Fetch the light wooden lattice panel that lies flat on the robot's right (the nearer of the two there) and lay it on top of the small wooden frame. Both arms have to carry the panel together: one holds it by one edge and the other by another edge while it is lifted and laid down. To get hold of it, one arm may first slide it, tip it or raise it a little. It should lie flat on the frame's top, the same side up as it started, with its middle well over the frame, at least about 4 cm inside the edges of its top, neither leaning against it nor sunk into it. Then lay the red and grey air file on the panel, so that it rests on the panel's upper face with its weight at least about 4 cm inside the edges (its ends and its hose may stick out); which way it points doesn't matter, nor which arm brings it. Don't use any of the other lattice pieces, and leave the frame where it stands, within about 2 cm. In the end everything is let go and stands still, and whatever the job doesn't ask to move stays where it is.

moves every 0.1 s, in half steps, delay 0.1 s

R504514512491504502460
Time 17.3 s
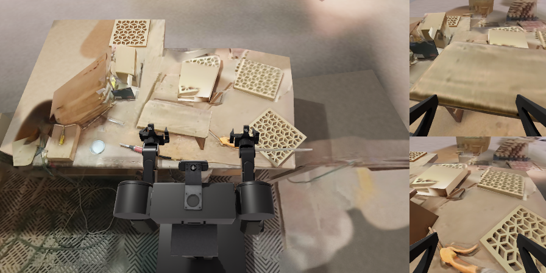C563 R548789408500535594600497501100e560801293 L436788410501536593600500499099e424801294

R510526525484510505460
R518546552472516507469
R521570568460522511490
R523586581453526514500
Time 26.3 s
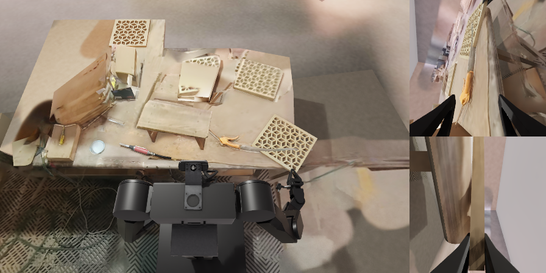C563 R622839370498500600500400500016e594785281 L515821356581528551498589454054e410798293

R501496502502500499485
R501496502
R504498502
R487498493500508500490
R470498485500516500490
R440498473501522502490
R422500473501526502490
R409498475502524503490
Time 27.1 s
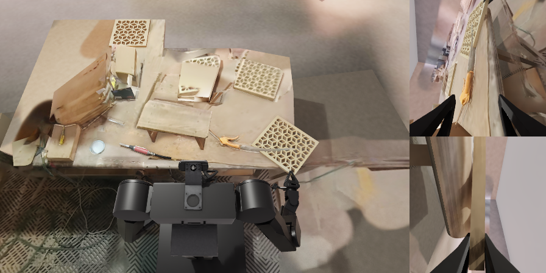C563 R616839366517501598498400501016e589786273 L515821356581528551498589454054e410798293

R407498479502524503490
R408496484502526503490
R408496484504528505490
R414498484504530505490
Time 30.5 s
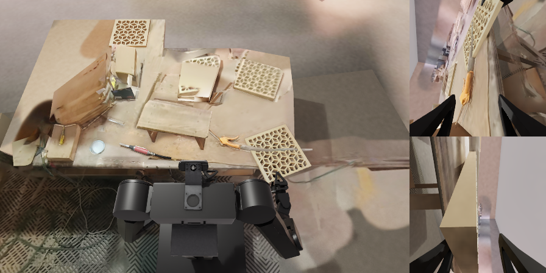C563 R599838365485497599503400497054e593783273 L515821356581528551498589454054e410798293

R557518521493482495500
R535520505493492495500
R520520497492500496500
R507516489493500498500
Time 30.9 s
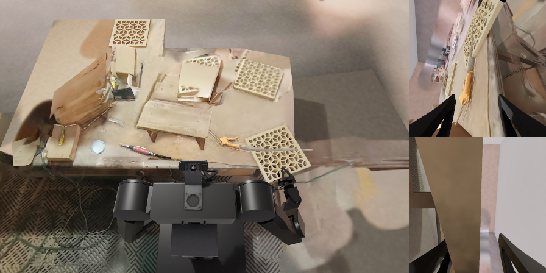C563 R607838371474497596501400497054e597783284 L515821356581528551498589454054e410798293

R506514488495500497500
R507512489
R506514488493498498500
R505510491
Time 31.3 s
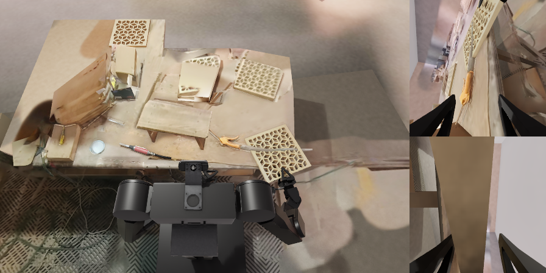C563 R607839370474498596501400499054e597783284 L515821356581528551498589454054e410798293

R505506493
R502504496
hold
hold
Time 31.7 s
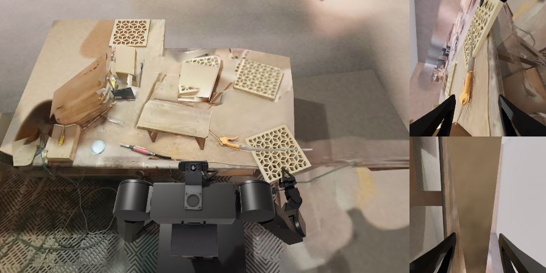C563 R607839369473500596500400500054e597783284 L515821356581528551498589454054e410798293

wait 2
R500500500500500500460
R500498500500500500460
R500498500500500500460
R500498500501500502481
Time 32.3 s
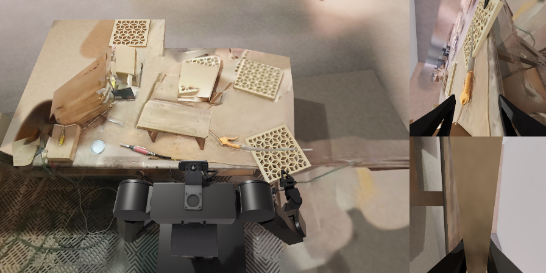C563 R607839369473500596500400500018e597782283 L515821356581528551498589454054e410798293

R498494481500502500485
R499490463497504500485
R491490431496504498485
R482490420499504498490
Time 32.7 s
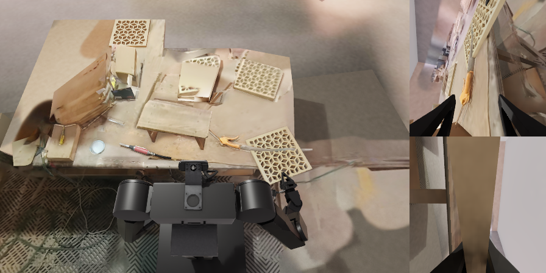C563 R608839364476502597500400502016e598781278 L515821356581528551498589454054e410798293

R472494413500506500490 L508508497506506498500
R470494414501508502490 L516518495512512496500
R458494421502510503490 L528540490519524495500
R443496425502512503490 L538554487528532493500
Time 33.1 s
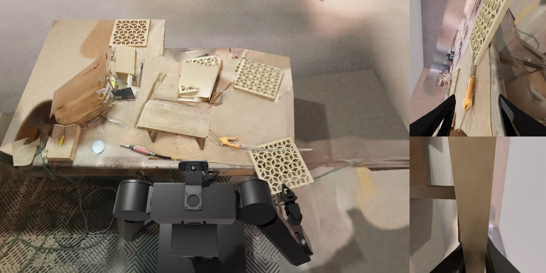C563 R604839345482505598498400504017e597776263 L519822355587519545499593464054e412798297

R426496439504512505490 L543572486532536495500
R419494449504512505490 L546582484530536496500
R410492467505514503490 L553584489527534499500
R406492475505514503490 L561580493527532499500
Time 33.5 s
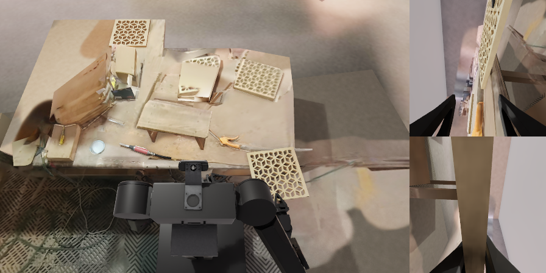C563 R594839335491505599497400504017e590775253 L528830352597503526500599487054e419799306

R404492485505514506490 L568562502514518502500
R406490491504514505490 L570550508501506504500
R423488497505510503490 L561528503
R442488498505508503490 L558520505
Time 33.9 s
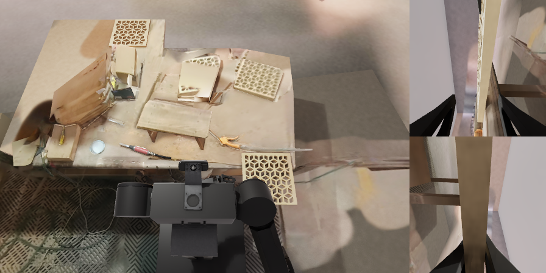C563 R575840330500504600499400504017e578777244 L544838352599499514501600497054e436800317

R472490504504506502490 L545512508
R488490504 L539508507
R495490507 L521506504
R495490507 L506506501
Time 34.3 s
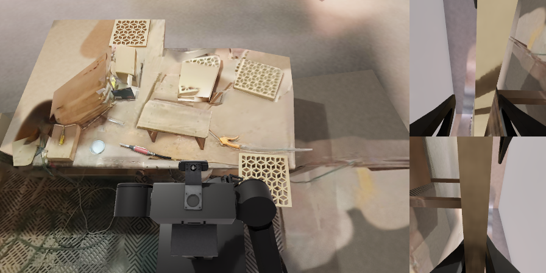C563 R572839330502504600499400504016e573778242 L552839354599500514501600497054e445800320

R497490505 L494506499
R495490507 L494506499
R498490507 L496504501
R499492506 L496504501
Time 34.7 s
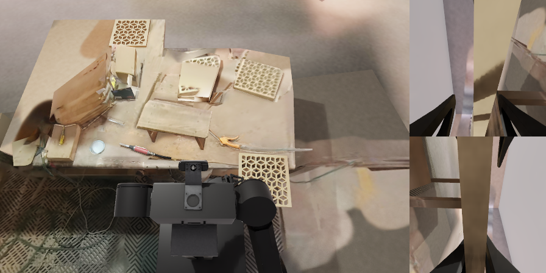C563 R571839330502504600500400504016e573778241 L552839354599500514501600497054e446800320

R501492504 L496504498
R501494504 L497502500
R500496503
hold
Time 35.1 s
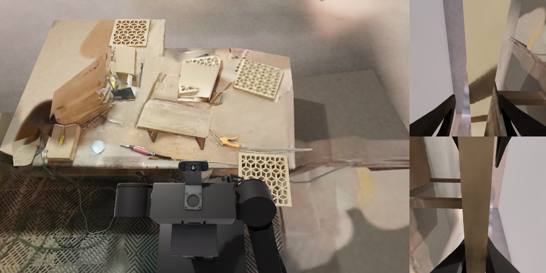C563 R571839330502503600500400503016e573778241 L552839353599500514500600497054e446800320

hold
L507500499500500500460
L514500499500500500460
L512502498501500502460
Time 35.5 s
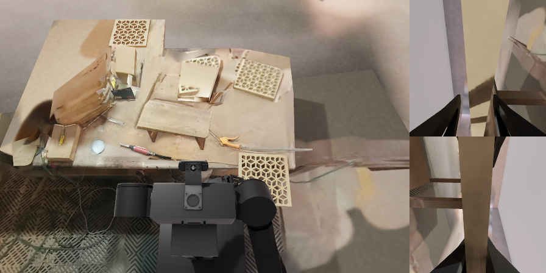C563 R571839330502503600500400503016e573778241 L551840353599501514500600497020e446800320

L513496500500500500480
R496480501 L510476500497500500485
R494460499 L507456499497500500485
R486420501 L499416498500500497485
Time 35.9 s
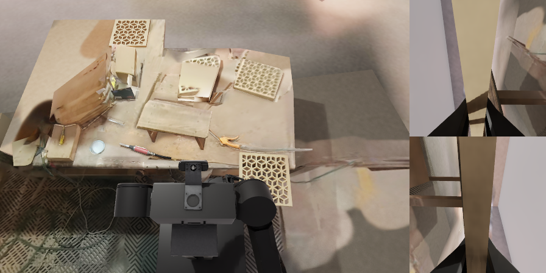C563 R572836331505504600500400504016e573775238 L553838354599503514497600496016e443800320

R481392502503494500490 L490384500503498495490
R466368515507488499490 L476356509505496491490e425498498
R457358529509484498490 L465346517506492488490e424492504
R441358542510482500490 L446346528508490488490
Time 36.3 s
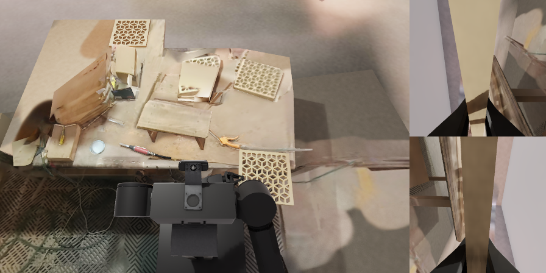C563 R567818331503507600500400507016e575765230 L548821354598506517496600494016e431800318

R434358545510482500490 L437346530510490490490
R426362548510480500490 L431352532508488491490
R423368548510478503490 L425356531508488491490
R416382551510478503490 L416372533507486492490
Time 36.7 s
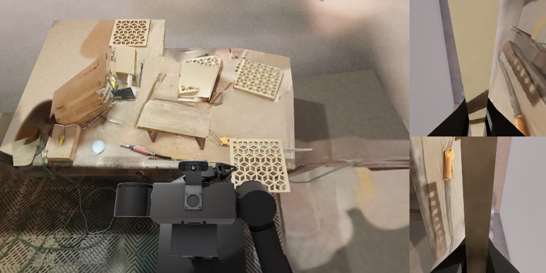C563 R556797339494506600500400506016e578760227 L535799361596505526496600495016e417797317

R407392553508476501490e509526524 L406382536507484492490
R396412559510474503490e500554541 L397402541508482494490
R392424563511474504490 L392416545509480493490
R389450563507474505490 L388442543506480495490
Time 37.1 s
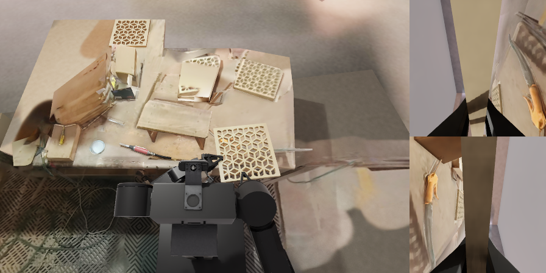C563 R539782350480505598497400504016e578768234 L515784369593503537498600496016e403792315

R388462561507474505490 L387456544505480496490
R386478562505474506490 L385470545505478496490
R386486562504476505490 L387478544505478496490
R386492562502476503490 L387484544503478498490
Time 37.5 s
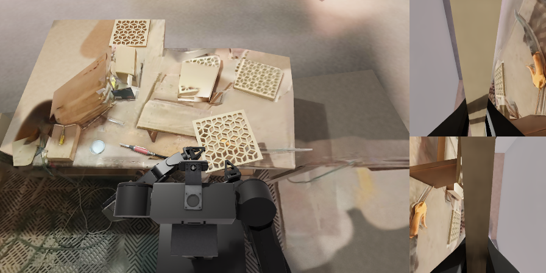C563 R519778363466503594497400502016e573784252 L493780378586501550500600498016e389785310

R384500564501474504490e464570618 L385490545503478500490e436454471
R384504566501474504490e464560625 L386494547503478500490e442454475
R385510568500474503490 L388502548501480502490
R385514568498474501490 L389504550500478500490
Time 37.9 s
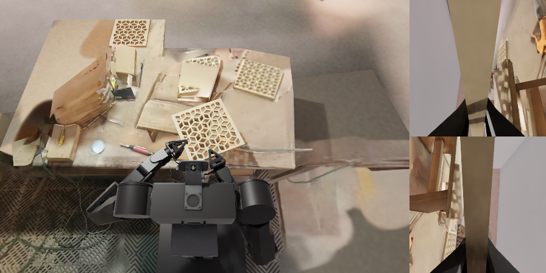C563 R500777376453501588499400501016e565796274 L472779388578500562501600499016e378777305

R384512569498476501490 L386504550500478500490
R385512568500476500490 L387504551501478502490
R385516568498476501490 L390506551501478502490
R413538548498482501490 L419528536500484500490
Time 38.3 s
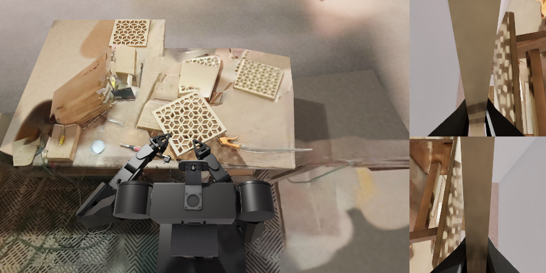C563 R482778388442500582499400500016e557801291 L453779396570500571501600500016e373772301

R438560531497486500490e493500552 L445550524498488501490
R467574510494492499490e510498523 L473566508496494501490
R482572504496494498490 L488564504
R492552499 L501548502
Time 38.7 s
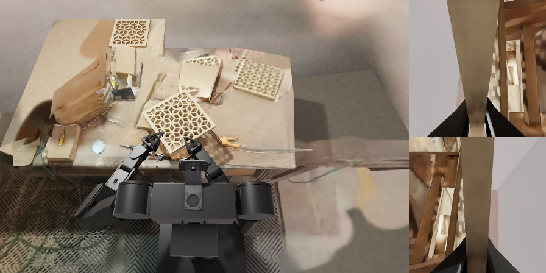C563 R473787394437499578501400499016e553802300 L443788400565500576499600501016e372772299

R492542496 L501536502
R492526493 L502518499
R494516492 L503510498
R494512492 L503504498
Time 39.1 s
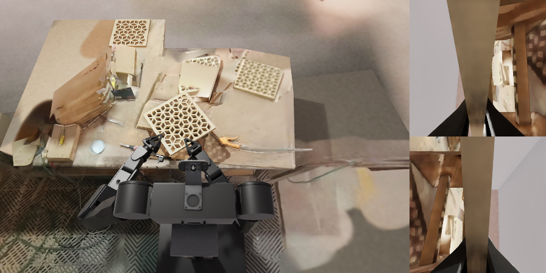C563 R473791395437500578500400500016e554802300 L443792401565500576499600500016e374774299

R494510492 L503504498
R494510492 L503504498
R495510494 L503504498
R493510495
R493506495
R493506495
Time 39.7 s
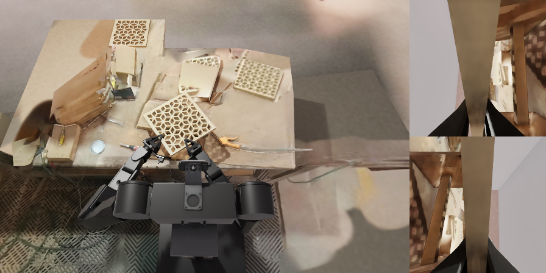C563 R473792395437500578500400500016e554802300 L443793400565501576499600500016e375774299

R493504495
R493504495499498498540 L503500500502500499540
R492504496499498498540 L503498500502500499540
R497504500499500498538 L502498499499500498534
R509502508499504498517 L497500500498500501513
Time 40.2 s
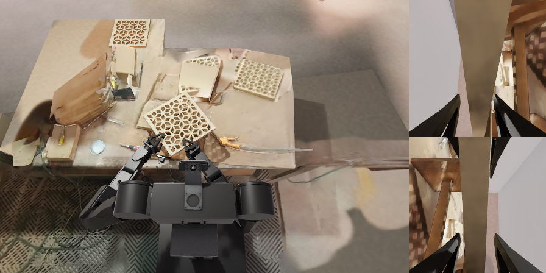C563 R471792393435500576500400500056e554802300 L444793400565500576500600500053e375775299

R509502508
R507500505
R507500505
R504500505
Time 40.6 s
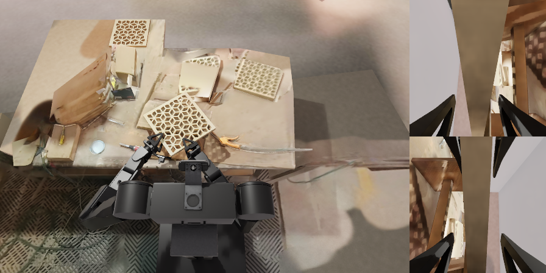C563 R471792393435500576500400500059e555802300 L444793400565500576500600500054e375774298

R516500488 L485498484
R526500472 L471498467
R551500442 L440506440494500502500
R569506420 L422508424490502503500
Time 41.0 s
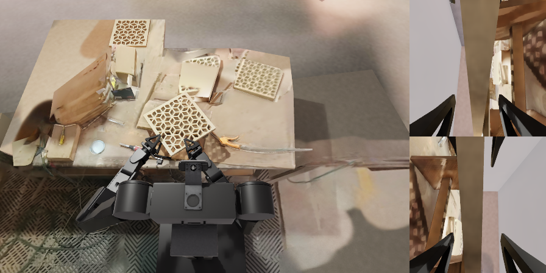C563 R475792389436500577500400500059e559801294 L439793395565500576501600499054e371769295

R590502408500504500500 L414522453469504509500
R599496409500508500500 L417532489450506511500
R610494420500518500500 L427518520451508516500
R615494429500524500500 L429514533451508516500
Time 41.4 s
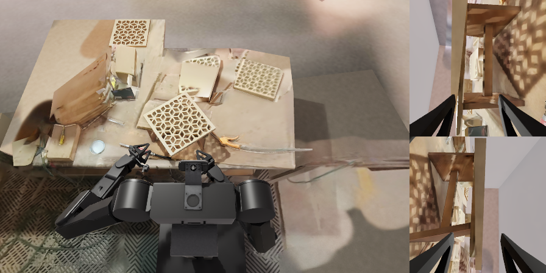C563 R492793375440500580499400500059e571796278 L424801387567524570497595470054e362756291

R608496440498524501500e564442413 L432518536452506513500
R599498447498522501500e560442427 L423534535448504515500
R573498463499516498500 L419538533446504515500
R550502470497512500500 L415532542448502515500
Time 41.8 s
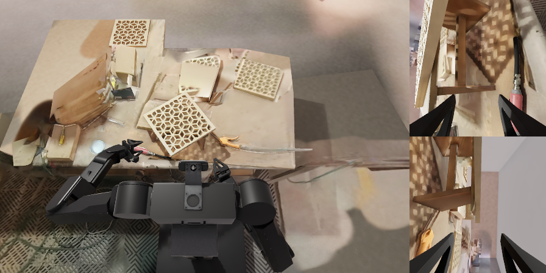C563 R514793364456501590499400500059e582786262 L412807392568557546484572433054e357745305

R523496484 L415532542448500515500
R509498493 L417538540447500517500
R502498496 L439546538444500514500
R500496497 L462554535443500509500
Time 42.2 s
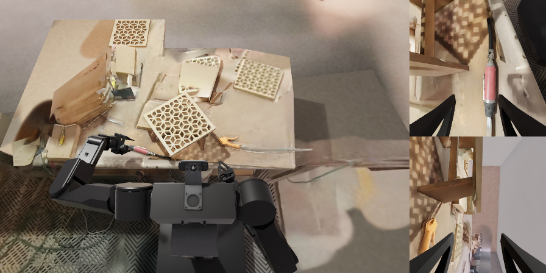C563 R516793362458500591500400500059e584783258 L397813396562577515474538411054e360743323

L485560530448500508500
R502498496 L495566522450500511500
L508556514462500510500
L513544510473498508500
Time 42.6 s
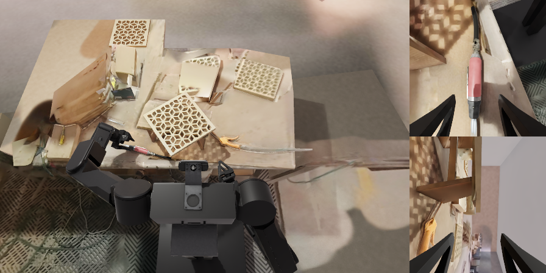C563 R517792362458500591500400500059e584783258 L397824399558580487471506405054e369744342

L502522506487498506500
L495510507497498505500
L495500507
L497498505
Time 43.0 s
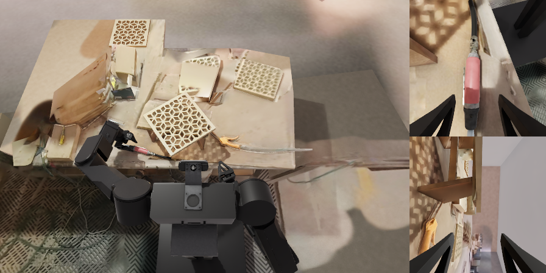C563 R517792361458501591500400501059e584783258 L398827399557581483471500404054e374745348

L499498506
L499498506
L499498506
L500498503
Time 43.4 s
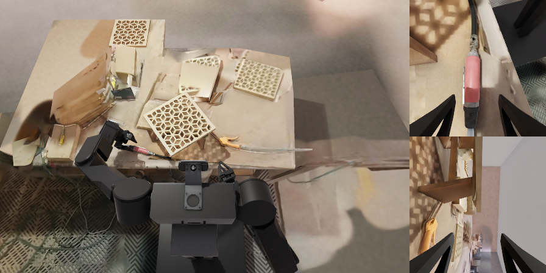C563 R517792361458501591500400501059e584783257 L397827399556581483471500404054e374745349

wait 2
L510512503
L518524504
L533540500499504498500
L539550497498506497500
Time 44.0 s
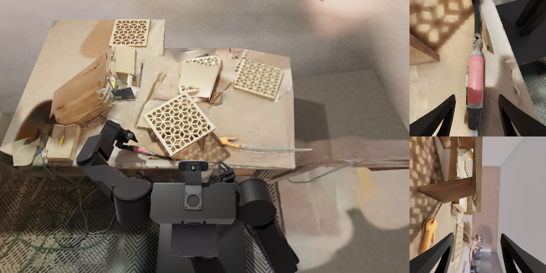C563 R517792361458501591500400501059e584783257 L400829402556582484470501404054e377746350

L533554487
L524550479
L517540479
L516532485
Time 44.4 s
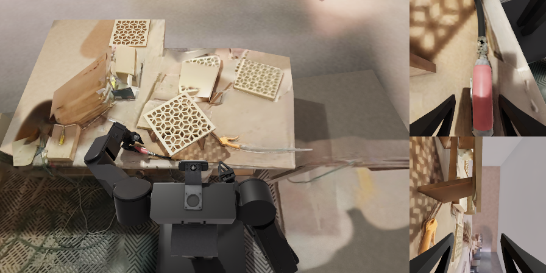C563 R517792361458501591500400501059e584783257 L405837401555582482469500405054e381751352

L514520489
L508512488
L503508490
L503508490
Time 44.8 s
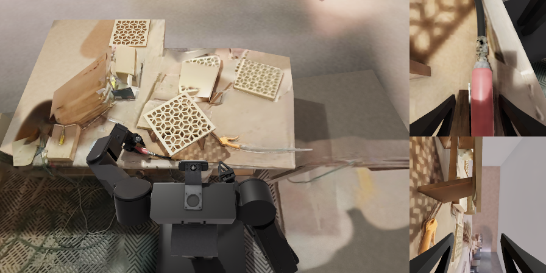C563 R517792361458501591500400501059e584783257 L406838401555581482469500405054e382752352

L503508490
L504508492
L502504496
hold
hold
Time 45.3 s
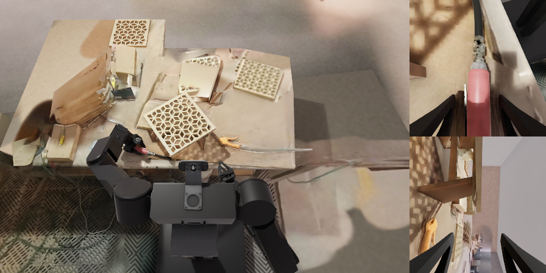C563 R517792361458501591500400501059e584783257 L406839400556581482469500405054e382753352

hold
L502500499500500500460
L502500499500500500460
L502500499500500500460
L501500502500500500474
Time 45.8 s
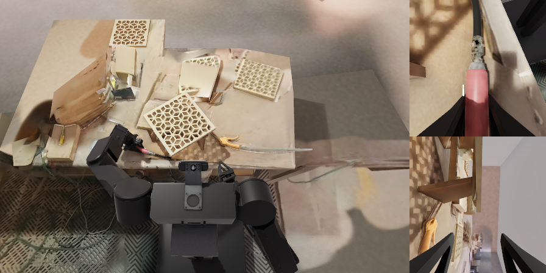C563 R517792361458501591500400501059e584783257 L406839399556581482469499405027e382753352

L503500500500500500474
L501500502500500500474
L498480494
L493460488
L475426471
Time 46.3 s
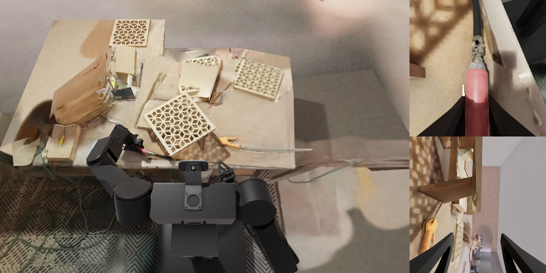C563 R517792361458501591500400501059e584783257 L407839398556581481470498405027e380752351

L446402464
L434382458507502502490
L443372461506504501490
L466362473506506498490
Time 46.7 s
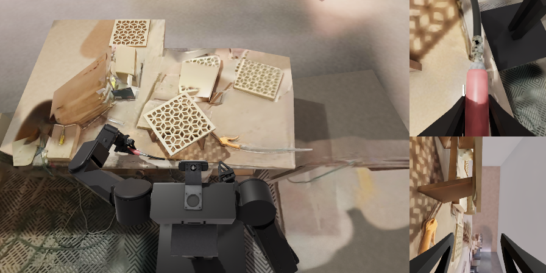C563 R517792361458501591500400501059e584783257 L397820388556581480471497404027e367741339

L478354489507504499490
L492344506510504500490
L498346507508504501490e474404483
L522356518507500502490e487424500
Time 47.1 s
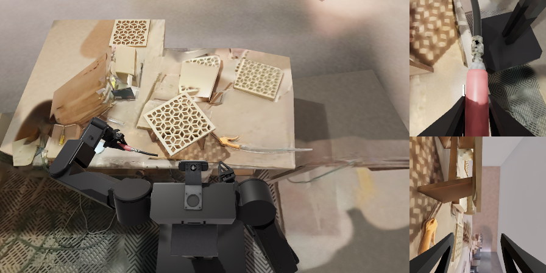C563 R517792361458501591500400501059e584783257 L396793387558579481470498404027e360727334

L535368528507494505490
L580410549507490499490
L577442569507482509490
L588480578502472506490
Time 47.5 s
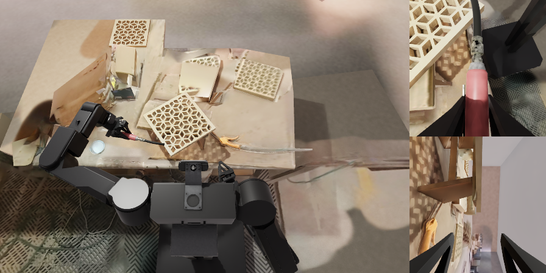C563 R517792361458501591500400501059e584783257 L408775391559580485475500403027e360714338

L607500581499474506490e552448581
L602498574499480508490
L602496564501480504490
L607500564501480504490
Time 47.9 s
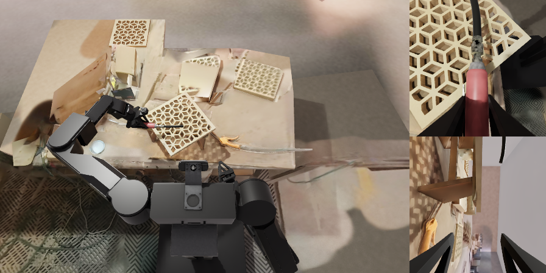C563 R517792361458501591500400501059e584783257 L432776408559581497497499400027e371707353

L617492560501482502490
L618490559504486502490
L618492555504488499490e562514556
L581516538503492498490e545528538
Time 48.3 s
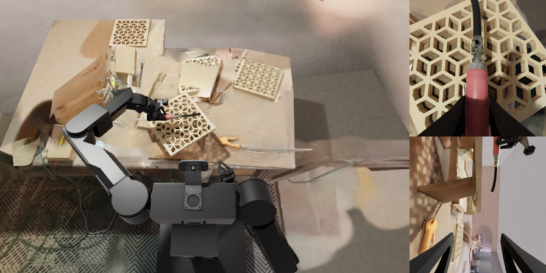C563 R517792361458501591500400501059e584783257 L454777421556582506511499401027e382708365

L550536524502494496490
L506558513
L492550512
L495532509
